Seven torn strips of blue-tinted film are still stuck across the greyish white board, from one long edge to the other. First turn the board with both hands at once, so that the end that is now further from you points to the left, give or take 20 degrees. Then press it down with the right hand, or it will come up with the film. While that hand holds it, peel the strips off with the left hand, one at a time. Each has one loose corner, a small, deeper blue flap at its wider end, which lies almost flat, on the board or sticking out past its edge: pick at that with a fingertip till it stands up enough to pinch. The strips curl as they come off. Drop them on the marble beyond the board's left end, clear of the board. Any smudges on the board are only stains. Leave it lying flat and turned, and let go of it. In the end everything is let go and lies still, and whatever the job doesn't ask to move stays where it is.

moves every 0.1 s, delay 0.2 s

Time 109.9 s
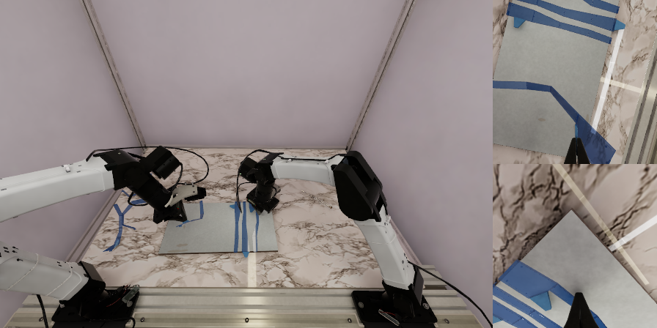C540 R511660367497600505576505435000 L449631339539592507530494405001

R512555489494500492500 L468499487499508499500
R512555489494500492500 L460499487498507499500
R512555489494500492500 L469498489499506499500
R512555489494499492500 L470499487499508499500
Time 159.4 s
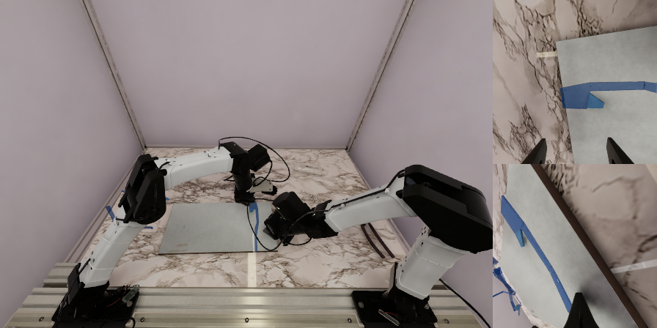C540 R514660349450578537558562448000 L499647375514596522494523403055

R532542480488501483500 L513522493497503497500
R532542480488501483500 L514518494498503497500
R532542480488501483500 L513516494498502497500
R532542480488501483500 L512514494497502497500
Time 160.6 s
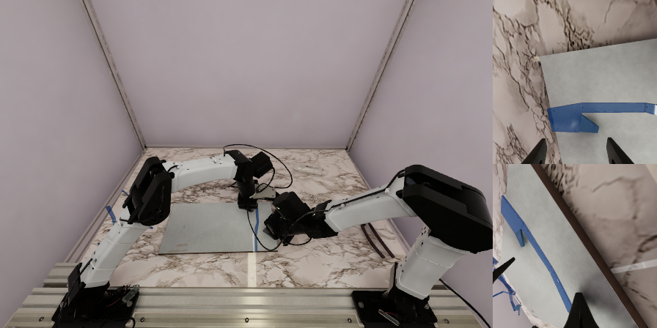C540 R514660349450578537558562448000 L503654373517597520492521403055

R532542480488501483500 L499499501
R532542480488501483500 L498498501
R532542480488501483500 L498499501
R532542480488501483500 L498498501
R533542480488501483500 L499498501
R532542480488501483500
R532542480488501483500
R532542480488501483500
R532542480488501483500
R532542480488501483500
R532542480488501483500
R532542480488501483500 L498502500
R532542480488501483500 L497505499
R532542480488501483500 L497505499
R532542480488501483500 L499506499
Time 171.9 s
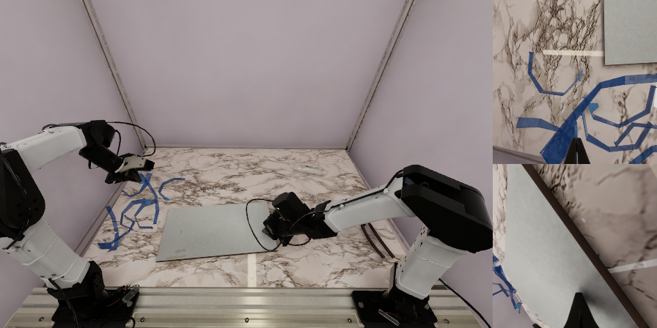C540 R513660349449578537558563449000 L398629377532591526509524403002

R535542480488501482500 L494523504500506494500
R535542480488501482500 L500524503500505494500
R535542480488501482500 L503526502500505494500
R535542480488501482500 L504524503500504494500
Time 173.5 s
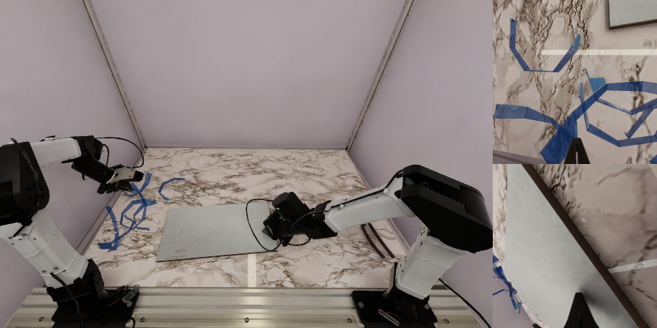C540 R513660349449578537558563449000 L388642378534590525507525403001

R535542480488501482500 L506505500499501496500
R535542480488501482500 L504500500
R535542480488501482500 L502499500
R535542480488501482500
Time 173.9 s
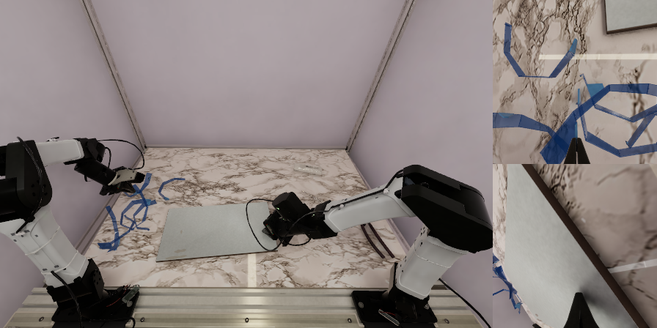C540 R513660349449578537558563449000 L389645378538589523506523403002

R536542480488501482500
R535542480488501482500
R535542480488501482500
R535542480488501482500 L500500500500500501525
R536542480488501482500 L500500500500500501525
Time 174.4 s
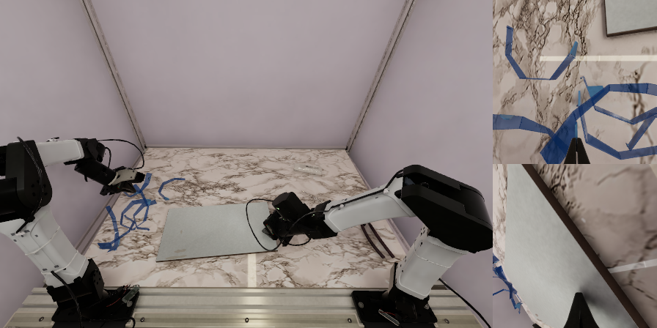C540 R513660349449578537558563449000 L390644378539589523506523403002

R536542481488501482500 L500500500500500500519
R535542480488501482500
R535542480488501482500
R535542480488501482500
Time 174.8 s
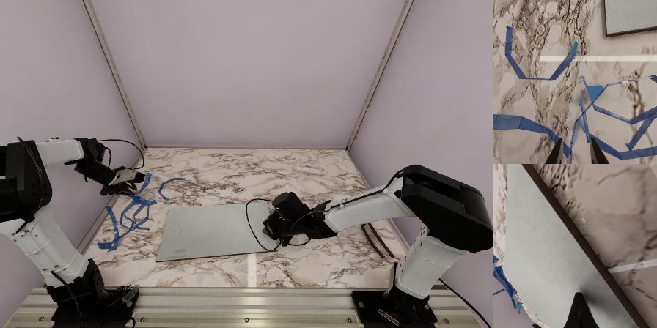C540 R513660349449578537558563449000 L390644378539589523506523403025

R528527484491501486500 L505490504498499503500
R520513488493500489500 L511480508496498506500
R517502490495500492500 L519484518494496511500
R513492493497500495500 L525490526492494515500
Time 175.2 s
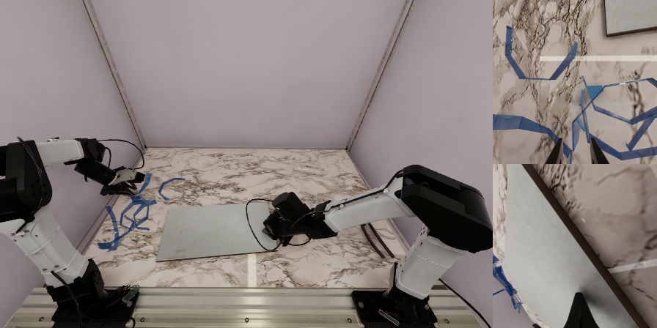C540 R513660349449578537558563449000 L390644378539589523506522403025

R508485497498500498500 L522502524490492515500
R505476498501500502519 L519512524487489516495
R502467500504500506519 L516513525487488517495
R501461500505500508517 L517511527489488518500
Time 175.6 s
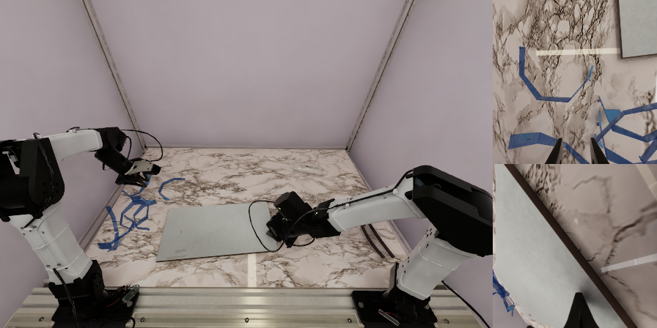C540 R517660347453582534562558446001 L400641386531593518503518402024

R509460495505500509539 L518513526490489518500
R516465490505500507538 L514515521490489517500
R519470488504500506524 L508514518491490516500
R516473490503500505539 L502513511493491514500
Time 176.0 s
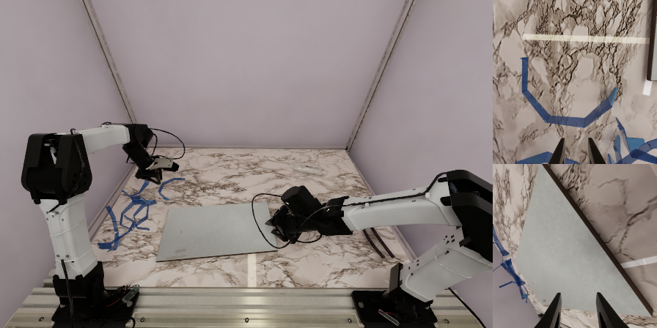C540 R518649346447576538557565449044 L409647395518598510507509401021

R513479492502500504538 L498510506495492512500
R512485493501500503524 L496507503496494510500
R511489493 L496505505498495509500
R509490495501500502500 L497504506499496508500
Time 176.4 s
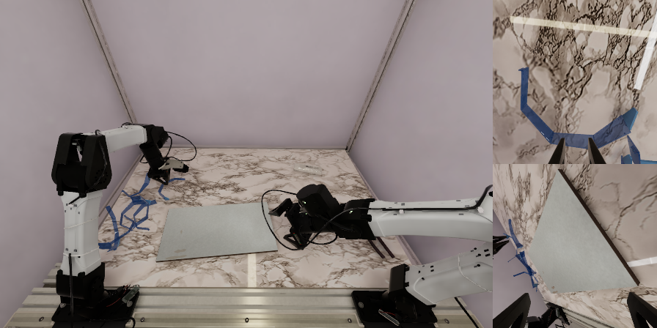C540 R523641343443571541553570452093 L412652399508600503512502401021

R507490496 L497503505499497507500
R506491497 L498502505499497506500
R505491497501500502500 L498502506499498506500
R505491497 L498502505499498506500
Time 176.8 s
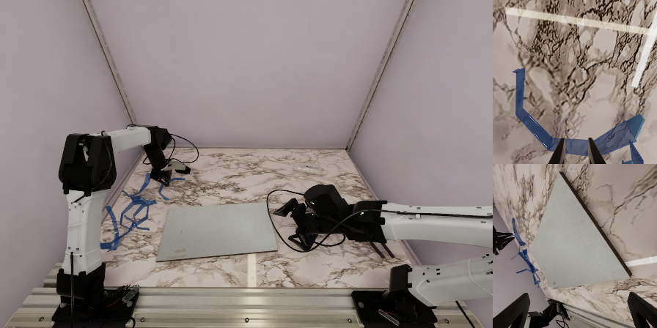C540 R526638341442571541552571452094 L413655399505600501514500401021

R504492498 L498501504499498506500
R503494499 L498499503500498506500
R501496500 L497497503500499505500
R500497501 L497496503500499505500
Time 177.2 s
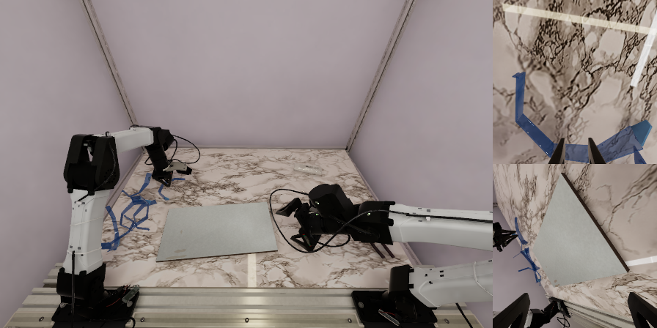C540 R528636340442570542552571453094 L413656400503600500515499401021

R500497501 L496496503500499505500
R499496501 L496497503500499505500
R499496501 L497498502500499504500
R499497501 L498499500
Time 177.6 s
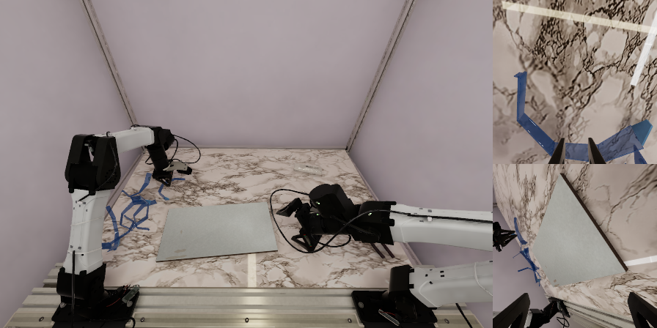C540 R528636339442570541552571453094 L413656401502600500515500401021

R499498501
R499498501
hold
hold
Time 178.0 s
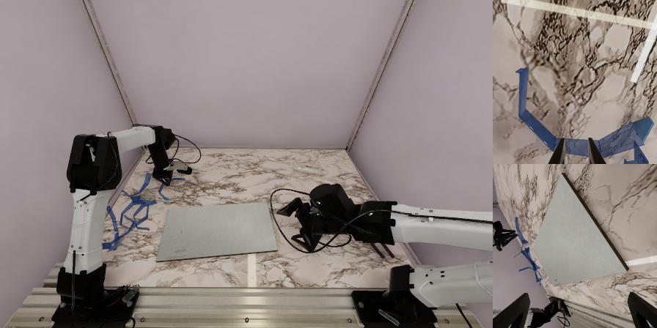C540 R528636339442570541552571453094 L412656401499600500516500401021

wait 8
L498508500
L495515499
L490520499
L486524497
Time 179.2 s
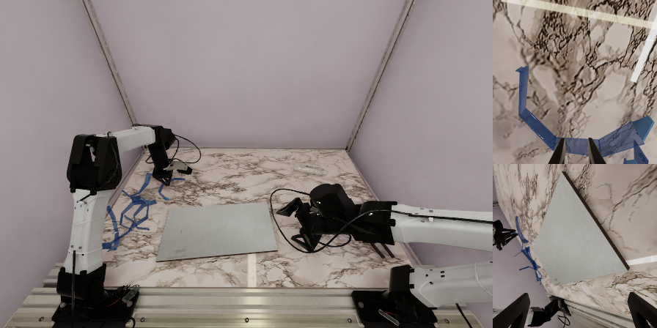C540 R528636339441569541552572453094 L412656401498600500516500401021

L481519498
L475513501
L472509501
L471508500
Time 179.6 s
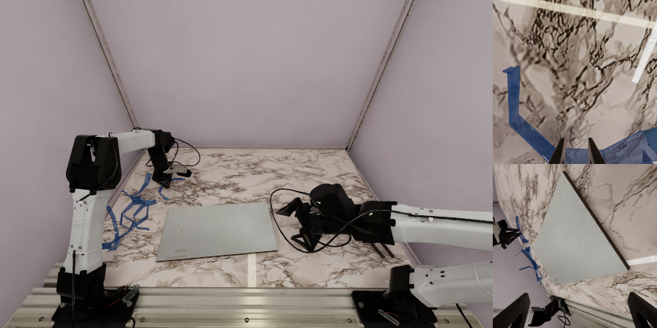C540 R528636339441569541552572453094 L410660401499600500517500401021

L472507500
L473507499
L474507500
L476505500
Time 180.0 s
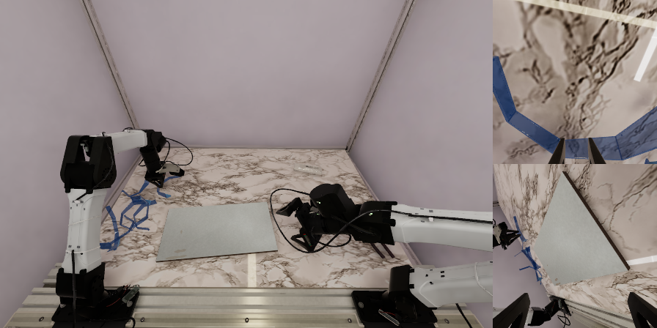C540 R528636339441569541552572453094 L402660402499600501518501402021

L480504501
L486502501
L488501502
L489500502
